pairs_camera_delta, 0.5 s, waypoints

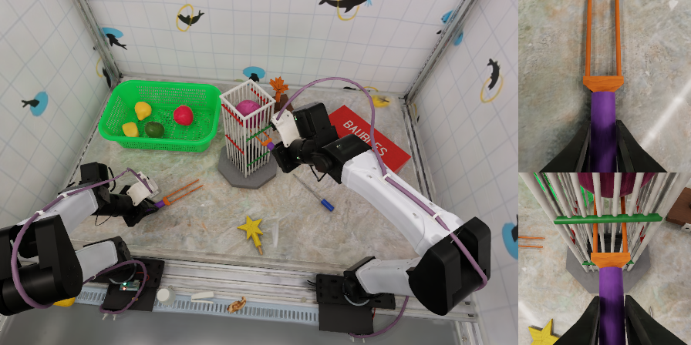R 48 -56 762, -46 -8 89, 78 -52 36, 18. L -314 102 874, 46 15 87, 60 68 -43, 17. Camera 829, 2 -52 -85

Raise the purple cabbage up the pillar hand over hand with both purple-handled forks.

R: position x=-1 y=+1 z=+0 rotation rx=-2.1 ry=+1.7 rz=-1.7 grip=-18 | L: position x=+30 y=-40 z=-65 rotation rx=+0.1 ry=-2.7 rz=-8.3 grip=-17
